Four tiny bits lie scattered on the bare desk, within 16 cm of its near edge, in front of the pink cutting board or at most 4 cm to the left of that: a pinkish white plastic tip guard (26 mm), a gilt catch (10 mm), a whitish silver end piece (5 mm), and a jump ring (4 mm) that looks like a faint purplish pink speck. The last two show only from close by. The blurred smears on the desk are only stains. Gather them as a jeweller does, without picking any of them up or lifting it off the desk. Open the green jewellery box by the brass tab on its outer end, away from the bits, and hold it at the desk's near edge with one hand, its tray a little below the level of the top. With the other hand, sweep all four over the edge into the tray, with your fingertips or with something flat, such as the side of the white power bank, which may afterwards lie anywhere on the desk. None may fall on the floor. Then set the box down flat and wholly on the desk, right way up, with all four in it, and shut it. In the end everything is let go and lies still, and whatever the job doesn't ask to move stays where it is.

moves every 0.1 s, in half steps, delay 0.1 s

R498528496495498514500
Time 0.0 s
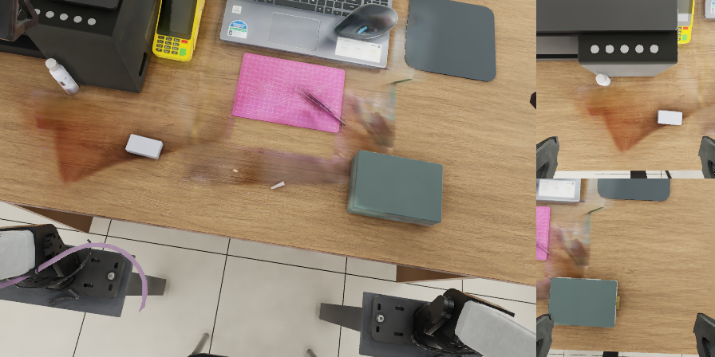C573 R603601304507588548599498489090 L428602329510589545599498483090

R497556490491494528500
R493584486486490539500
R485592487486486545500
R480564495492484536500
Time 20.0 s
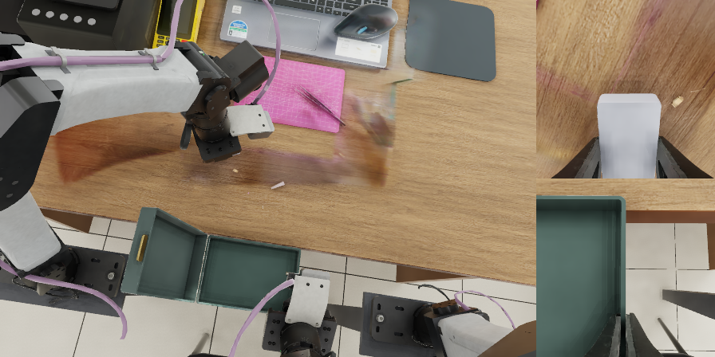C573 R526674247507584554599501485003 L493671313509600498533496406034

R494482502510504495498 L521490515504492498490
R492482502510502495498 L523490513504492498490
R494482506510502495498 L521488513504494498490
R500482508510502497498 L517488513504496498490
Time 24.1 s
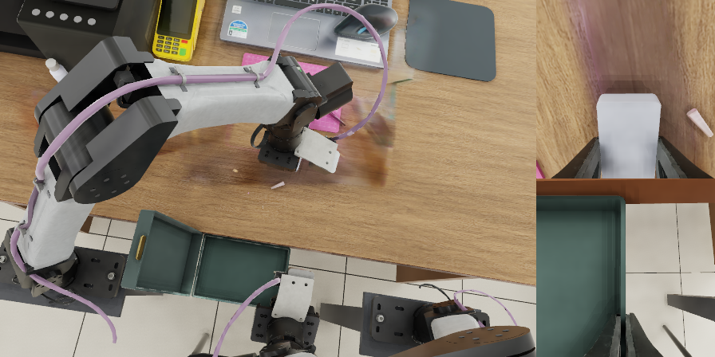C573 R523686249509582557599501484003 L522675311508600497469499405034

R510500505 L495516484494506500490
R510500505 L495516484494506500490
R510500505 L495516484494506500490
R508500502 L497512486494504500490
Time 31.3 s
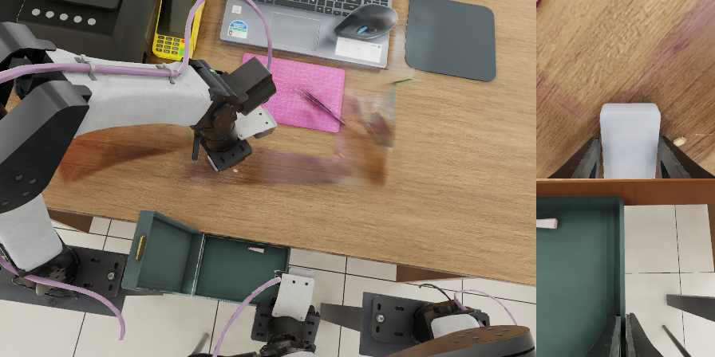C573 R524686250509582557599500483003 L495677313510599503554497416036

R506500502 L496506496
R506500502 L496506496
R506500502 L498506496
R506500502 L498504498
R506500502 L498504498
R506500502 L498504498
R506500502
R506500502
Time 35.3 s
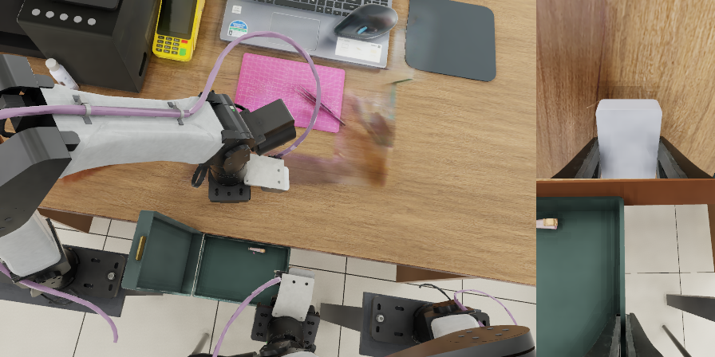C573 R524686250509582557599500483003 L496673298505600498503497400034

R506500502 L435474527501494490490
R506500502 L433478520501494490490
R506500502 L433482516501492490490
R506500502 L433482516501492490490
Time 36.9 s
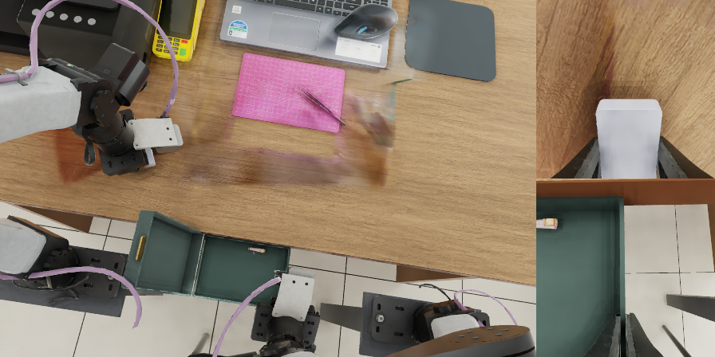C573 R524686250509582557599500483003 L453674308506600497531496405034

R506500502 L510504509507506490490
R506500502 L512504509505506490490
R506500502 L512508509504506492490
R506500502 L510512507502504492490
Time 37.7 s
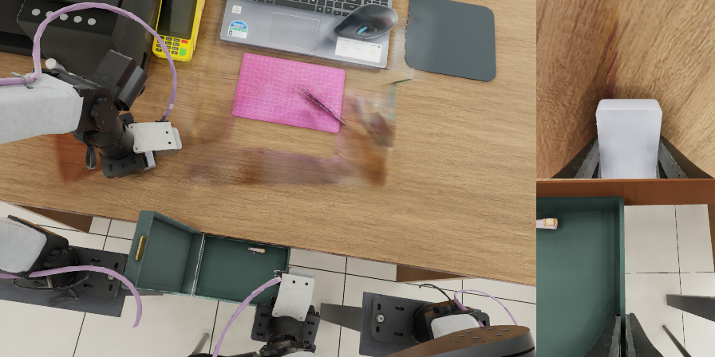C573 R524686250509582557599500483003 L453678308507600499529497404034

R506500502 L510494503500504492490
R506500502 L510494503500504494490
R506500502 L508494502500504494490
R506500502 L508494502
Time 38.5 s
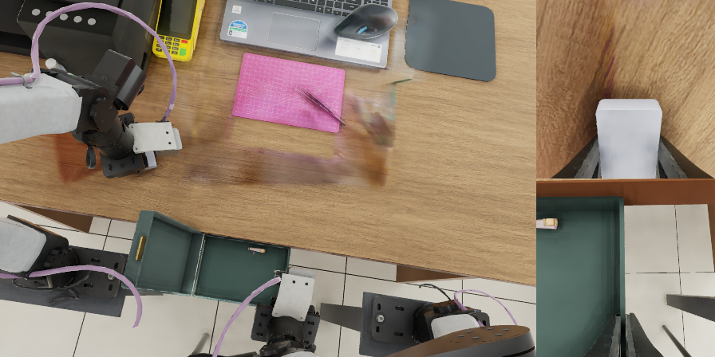C573 R524686250509582557599500483003 L453677308510600499527496404034

R506500502 L502496504
R506500502 L502496504
R506500502 L500496504
R506500502 L500496504
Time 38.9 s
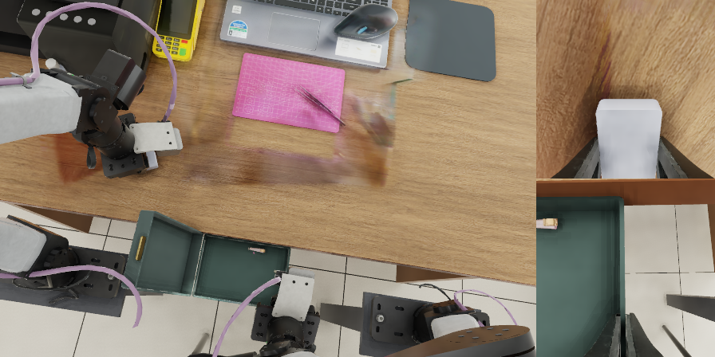C573 R524686250509582557599500483003 L454677308511599498527495404034

R506500502 L498498504
R506500502 L498498504
R506500502 L498498504
R506500502
R506500502
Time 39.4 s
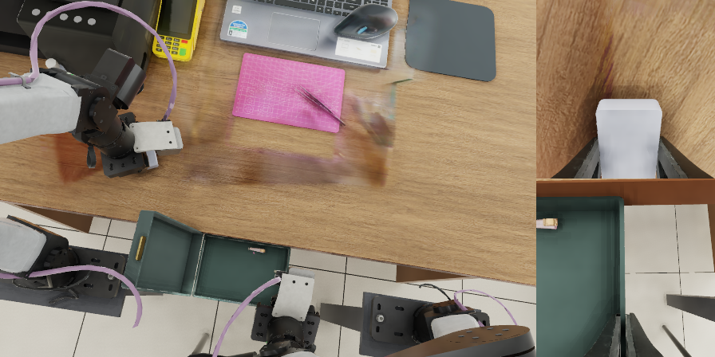C573 R524686250509582557599500483003 L454677309511599499527496404034

R506500502
R506500502
R506500502
R505498486502498498498 L498498500500500502523
R504494470502496498498 L498498498500500502523
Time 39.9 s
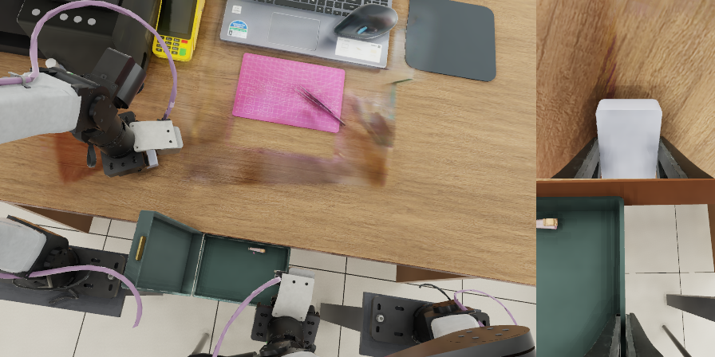C573 R524686250510582557599500483003 L454677309511599499527496404040

R504464470 L500466498500500500516
R497432472 L498436496
R496414494499498510498 L503422488501508490500
R501404516497498516498 L503428476499518482500
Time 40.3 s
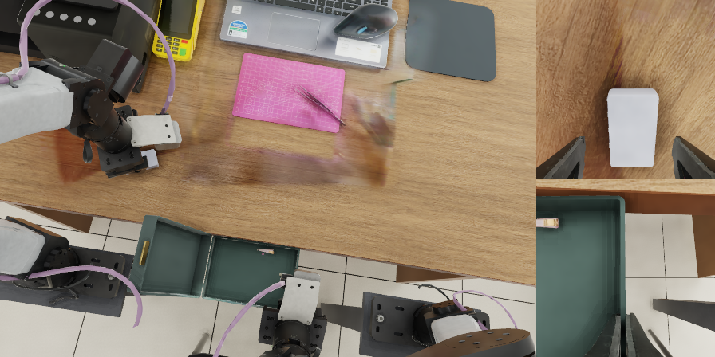C573 R528681249516580558598492484003 L455668311512599504527501404056

R514428541499496516498 L502450458491526478500
R529454562501496512498 L506462454489530475500
R536472578510494507498 L514466459489532473500
R517484559502478504498 L522464465493532472500
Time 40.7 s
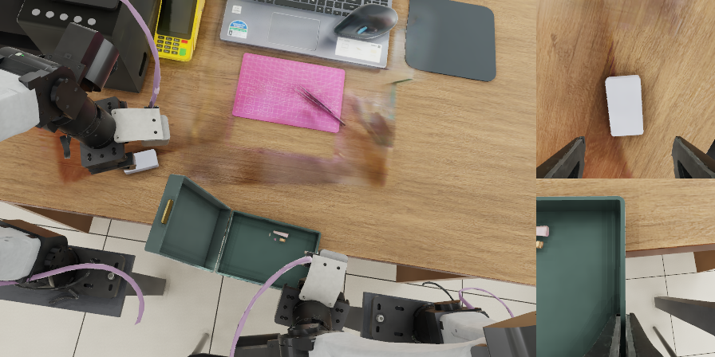C573 R540673260522580556595496469003 L454660307522598501516498401056

R489486548497464510498 L524464467496532470500
R473488549497462516498 L526464469496530470500
R469488556499460516498 L530468472496530470500
R465488562499460516498 L536468472496530470500
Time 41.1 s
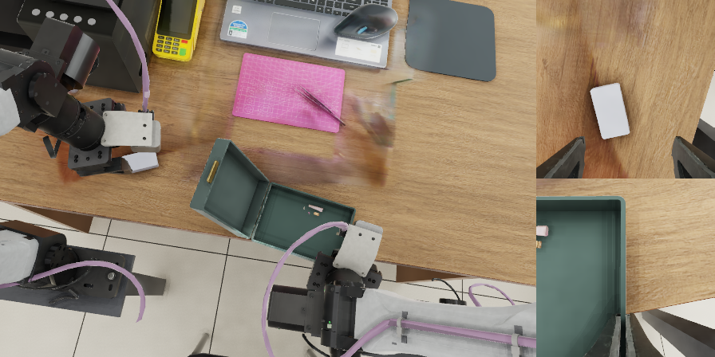C573 R551673268525581554594493467003 L456655303533595498503496400056

R461486564501458516498 L537472474498528470500
R449490559503458518498 L559474473497522474500
R435494551505456518498 L575478476497516478500
R426496544507456518498 L583480478497512482500
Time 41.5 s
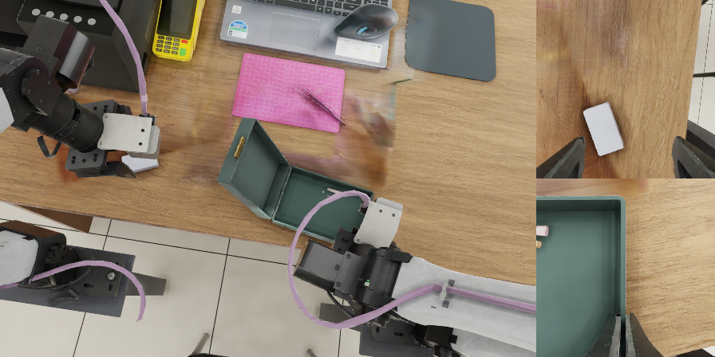C573 R559674276526582552594491467003 L461652300540591493490497401056

R422492536507456520498 L571484488497504484500
R421496526505458518498 L558486497497498486500
R419498518503460516498 L552490499499498486500
R419502514503462516498 L550492501499498486500
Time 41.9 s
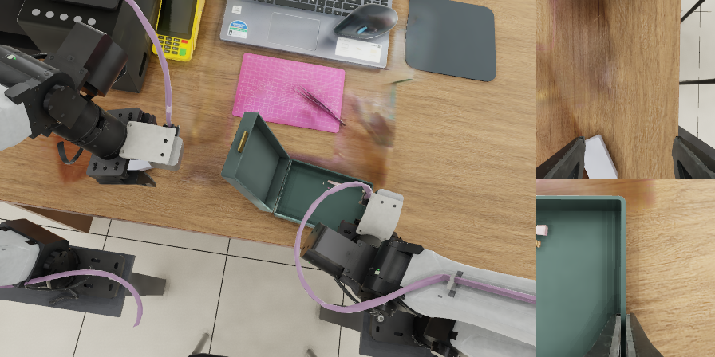C573 R559676279523581554595493469003 L469650297543590490486496401056

R421504510501462516498 L546494500497498488500
R425504508501464514498 L540496500497498490500
R430504506499464512498 L538498500497500490500
R432504504499464510498 L536498500497500490500
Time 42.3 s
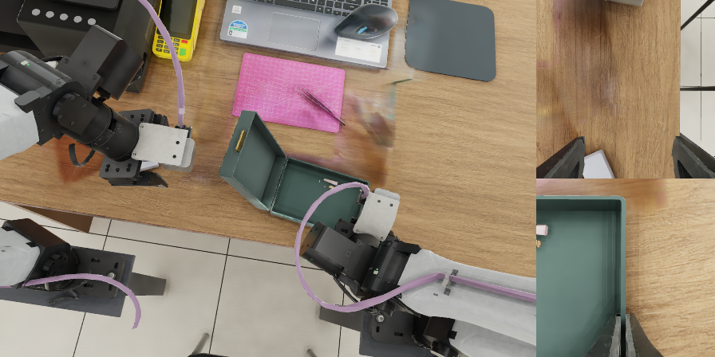C573 R557677281521581555595497469003 L474650297545589491485498401056

R436504503500464508498 L536500502496500492500
R438506501498464508498 L534500502494500492500
R440502501498462506498 L528500501494500492500
R440500499498462506498 L522498503496500492500
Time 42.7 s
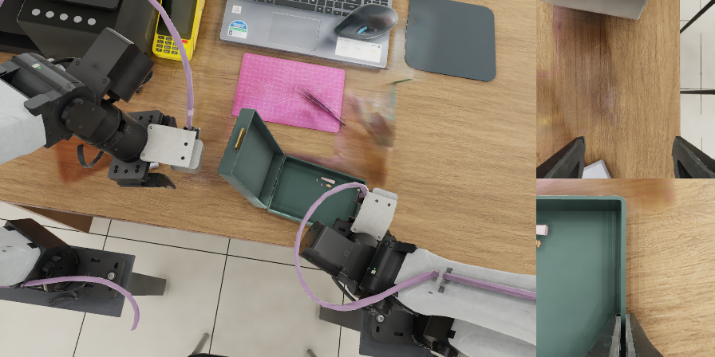C573 R556678281520580556595499469003 L476650297545589491485497401056

R442500499496462504498 L520498501496500492500
R442500497496462504498 L518498499496500492500
R442500497496462504498 L518498499496500492500
R446500499496466504498 L518498499496500492500
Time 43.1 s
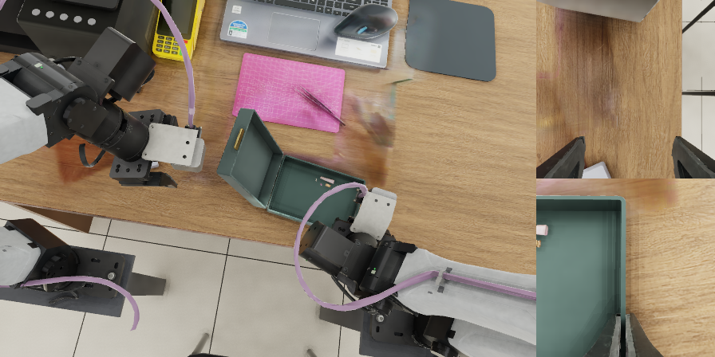C573 R556678281519580557596499471003 L477650297546588491485498401056

R450500497496468504498 L514500499496500494500
R458500498496474504498 L510502499
R464500498496478504498 L504502500
R470500498496480502498
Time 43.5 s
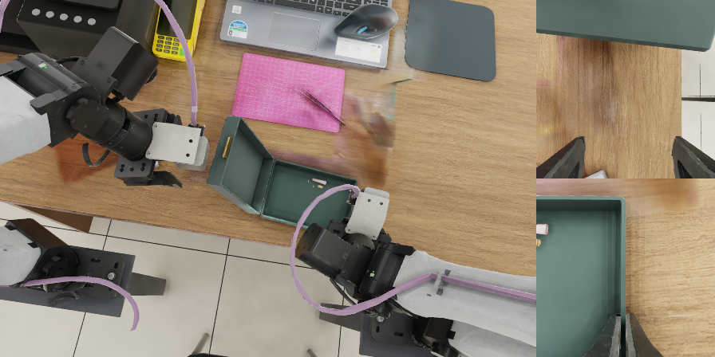C573 R553678281515581557597499477003 L479650297548587490485497401056

R474500499496482502498
R474500499496484502498
R476500499496484502498
R476500499496484502498
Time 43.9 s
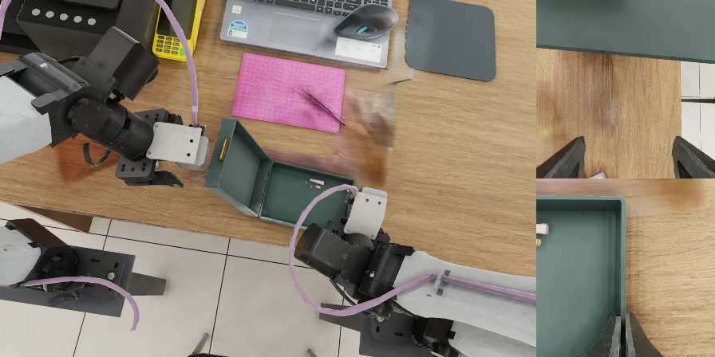C573 R553678281514581557597499478003 L479650297549587490485496401056

R478500499496486502498
R480500497498488502498
R484500497498490502498
R486500497498492502498
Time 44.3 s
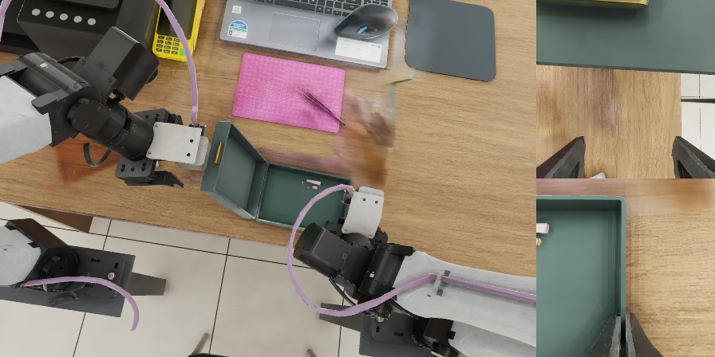C573 R551678281512581557598499482003 L479650297549587490485496401056

R490500499
R494500500
R496500500
R496500500
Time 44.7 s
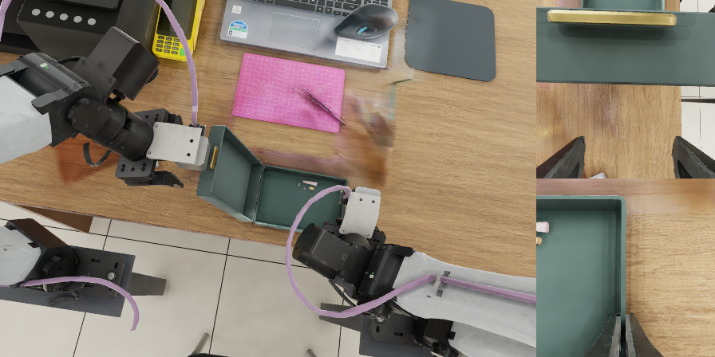C573 R550678281510581557599499484003 L479650297549587490485496401056

hold
hold
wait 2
L526488493
L553474491
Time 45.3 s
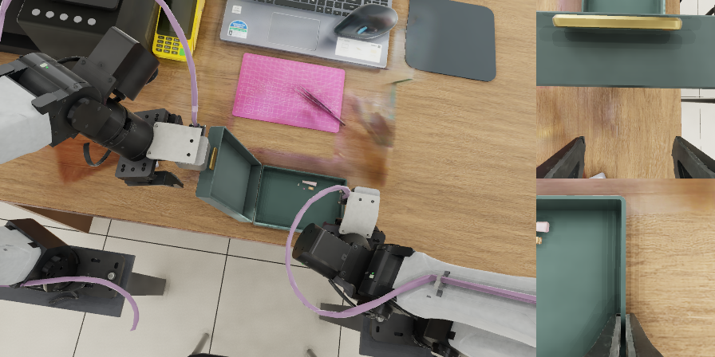C573 R550678281510581557599499484003 L479650296549587489485496401056

L558468493
L564464499
L564466499502490502500
L576462498502492502500
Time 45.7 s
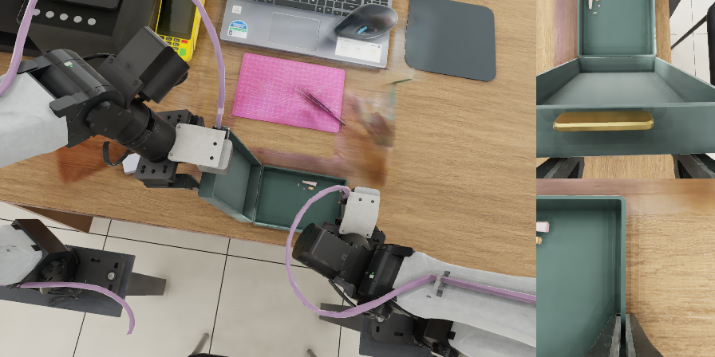C573 R550678281510581557599499484003 L490645294548587487482496402056

L560468501502492500500
R500496500500500500524 L562476503502490500500
R500494500500500500524 L568482502502490500500
R500492500500500500517 L582482500502492500500
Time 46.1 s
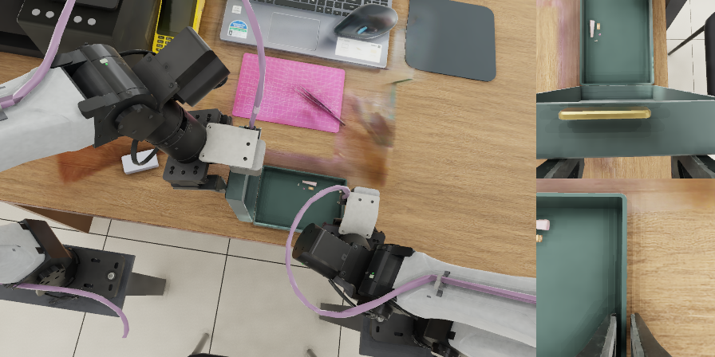C573 R550678281509582556599500485025 L500641292546588487482495402056

R508464504 L586486501504492498500
R514434507502502500500 L584492504504492496500
R515428511 L566494507506492494500
R547440515498502500500 L564500507506492494500
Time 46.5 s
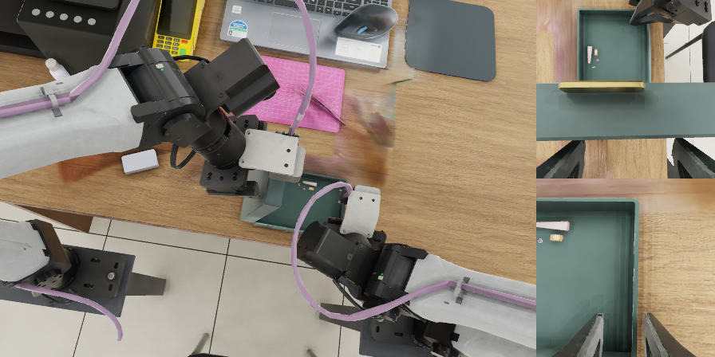C573 R547671281502583556599507486025 L511641290545588486482493402056

R583462514490502497500 L564504507506492494500
R595472513488500497500 L566504507506494494500
R592480507486492497540 L576516506506494494500
R586486503482486499540 L584524504506494492500
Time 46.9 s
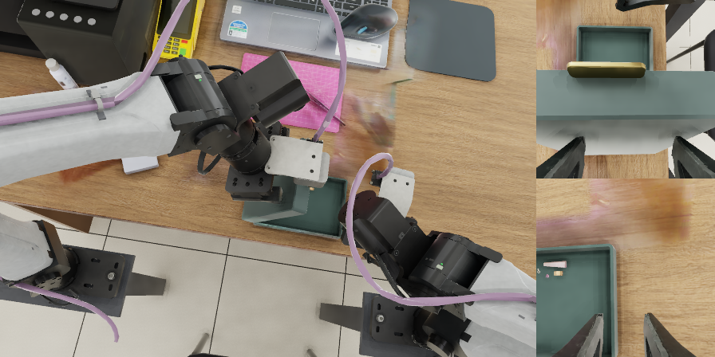C573 R558663285499584554597514481044 L519644289544589486483493402056

R572492500482486497540 L576524506506494492500
R552494497484482499525 L574532506506494492500
R534492496486478503515 L574538508506494492500
R534482506490484507500 L580548506508494492500
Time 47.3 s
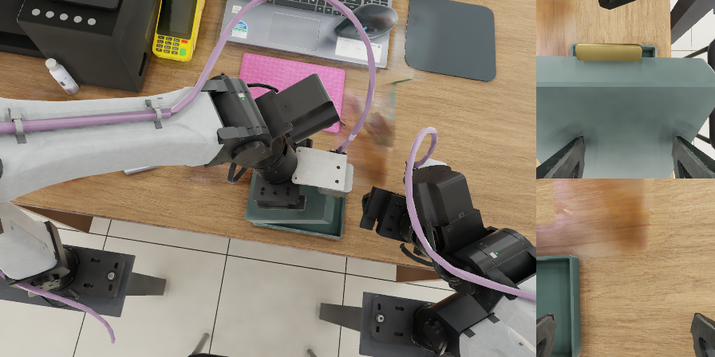C573 R569663285495589545597515481089 L528651288544589486483493402056

R523476511498488506500 L562534507508494492500
R523474513498486508500 L554540509506494492500
R531474514493486510500 L554544511507494490500
R537476516493492510500 L552548511507494490500
